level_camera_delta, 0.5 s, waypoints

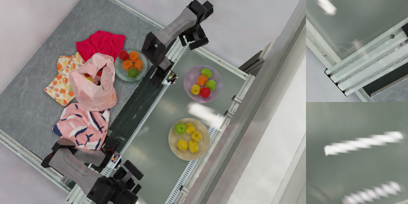R -143 852 -260, 18 97 -19, 74 -26 -62, 74. L 184 875 564, 7 100 6, -93 9 -35, 74. Camera 1053, 0 98 19, 100 0 0

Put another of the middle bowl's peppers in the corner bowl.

R500500500500500500500 L564504406500566504499
